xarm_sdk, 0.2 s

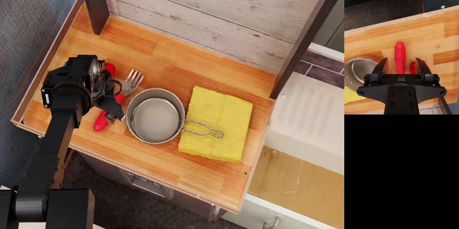R 256 118 57, 3 1 -100, 17 99 1, 47. Camera 78 -91 765, 29 13 -95, 40 -92 0
arm.set_servo_cartesian([256.2, 117.8, 57.4, 179.3, 1.5, 170.1])
arm.set_gripper_position(746)

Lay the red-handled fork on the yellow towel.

arm.set_servo_cartesian([251.9, 117.6, 55.0, 180.2, 0.4, 170.7])
arm.set_gripper_position(740)
